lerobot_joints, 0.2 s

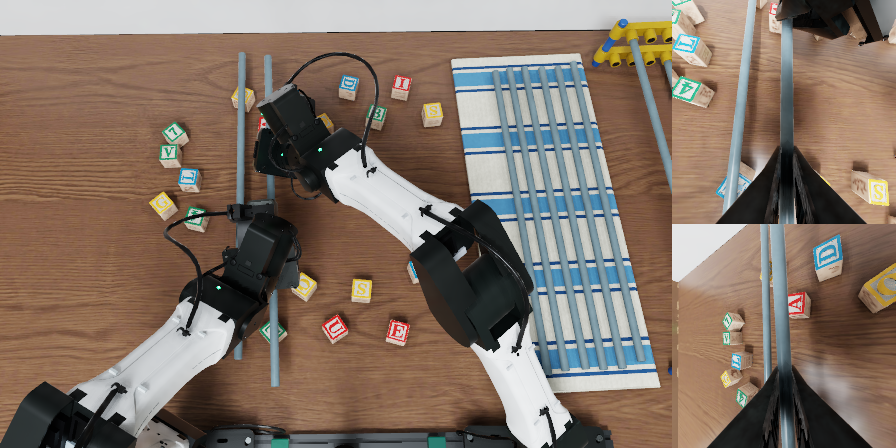R joints 40 134 106 -23 -5 45, 460 135 82, 44 45 -78, 5 -88 -48, 12. L joints -30 78 33 -10 -13 -30, 296 129 82, 60 -7 -80, 4 -99 12, 12. Camera 17 31 925, 35 0 -94, -1 -100 0
{"right_j1.pos": 39.6, "right_j2.pos": 134.4, "right_j3.pos": 106.0, "right_j4.pos": -22.9, "right_j5.pos": -5.4, "right_j6.pos": 44.8, "right_grip.pos": 12, "left_j1.pos": -30.3, "left_j2.pos": 77.9, "left_j3.pos": 33.4, "left_j4.pos": -10.4, "left_j5.pos": -13.3, "left_j6.pos": -29.7, "left_grip.pos": 12}

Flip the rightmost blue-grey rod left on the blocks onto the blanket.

{"right_j1.pos": 38.1, "right_j2.pos": 123.6, "right_j3.pos": 98.4, "right_j4.pos": -19.8, "right_j5.pos": -2.0, "right_j6.pos": 42.1, "right_grip.pos": 0, "left_j1.pos": -35.8, "left_j2.pos": 74.1, "left_j3.pos": 36.0, "left_j4.pos": -9.6, "left_j5.pos": -19.4, "left_j6.pos": -30.3, "left_grip.pos": 0}
